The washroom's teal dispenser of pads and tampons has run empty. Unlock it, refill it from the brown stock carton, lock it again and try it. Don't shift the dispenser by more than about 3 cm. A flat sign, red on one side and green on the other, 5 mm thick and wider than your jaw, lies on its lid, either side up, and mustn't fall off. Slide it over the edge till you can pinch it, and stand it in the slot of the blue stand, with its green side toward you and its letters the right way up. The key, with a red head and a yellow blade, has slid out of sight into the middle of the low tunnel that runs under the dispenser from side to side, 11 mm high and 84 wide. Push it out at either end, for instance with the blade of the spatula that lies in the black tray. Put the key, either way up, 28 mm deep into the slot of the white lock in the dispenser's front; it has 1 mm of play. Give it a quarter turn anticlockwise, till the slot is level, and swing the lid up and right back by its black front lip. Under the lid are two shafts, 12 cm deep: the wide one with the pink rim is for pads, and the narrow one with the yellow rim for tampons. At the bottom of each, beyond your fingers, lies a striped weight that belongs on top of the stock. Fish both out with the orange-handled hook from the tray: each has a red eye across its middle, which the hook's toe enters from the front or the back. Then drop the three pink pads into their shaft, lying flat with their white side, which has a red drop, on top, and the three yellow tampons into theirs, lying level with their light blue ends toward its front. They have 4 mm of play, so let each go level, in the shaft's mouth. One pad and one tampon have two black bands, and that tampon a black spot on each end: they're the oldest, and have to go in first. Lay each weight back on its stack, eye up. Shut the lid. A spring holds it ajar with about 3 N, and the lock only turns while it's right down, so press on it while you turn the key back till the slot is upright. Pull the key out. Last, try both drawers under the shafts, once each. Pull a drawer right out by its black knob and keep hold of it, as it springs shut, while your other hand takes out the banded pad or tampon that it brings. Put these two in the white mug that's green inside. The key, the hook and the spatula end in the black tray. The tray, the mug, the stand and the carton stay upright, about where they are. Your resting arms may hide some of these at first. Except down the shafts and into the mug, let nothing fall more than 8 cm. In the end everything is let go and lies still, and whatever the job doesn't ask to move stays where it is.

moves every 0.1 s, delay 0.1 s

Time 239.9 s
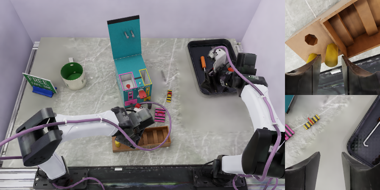C560 R570701382448562559575500566040 L493732326510596524592501462034

hold
R490492491502493504500 L500498501
R481485481504487509500 L500497503
R466471463508477514500 L502495504
R456459447511469517500 L504493505
R445453441514465518500 L504493504
R437455440515463519500 L505492505
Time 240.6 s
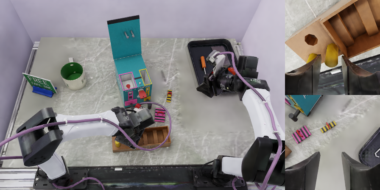C560 R562694374431551551561503579040 L493732326509597524592501462034

R429467446514463518500 L505492504500500499466
R423476451512463517500 L505492504500500499466
R434485461509470514500 L504492504500500499478
R447488471507477511500 L503493504500500499482
R469491483504487507500 L502492503500500499482
